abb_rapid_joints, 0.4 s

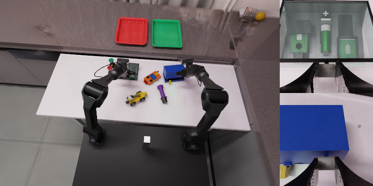R joints 0 108 -72 10 28 -17, 458 -267 106, 50 10 -86, 18 -98 0, 22. L joints -22 108 -71 17 29 -33, 431 154 99, 50 -2 -87, -4 -100 0, 22. Camera -179 37 995, 46 0 -89, 5 -100 2
T_ROB_R: MoveAbsJ [0.1,108.0,-71.6,10.3,28.1,-16.6], vmax, fine, tool0;
T_ROB_R: g_MoveTo 22.0;
T_ROB_L: MoveAbsJ [-22.1,108.3,-71.5,17.3,28.7,-32.7], vmax, fine, tool0;
T_ROB_L: g_MoveTo 22.0;

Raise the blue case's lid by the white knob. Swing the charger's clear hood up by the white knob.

T_ROB_R: MoveAbsJ [0.9,112.3,-83.6,9.9,30.9,-14.9], vmax, fine, tool0;
T_ROB_R: g_MoveTo 16.7;
T_ROB_L: MoveAbsJ [-21.0,107.5,-82.8,18.8,32.6,-30.9], vmax, fine, tool0;
T_ROB_L: g_MoveTo 17.2;
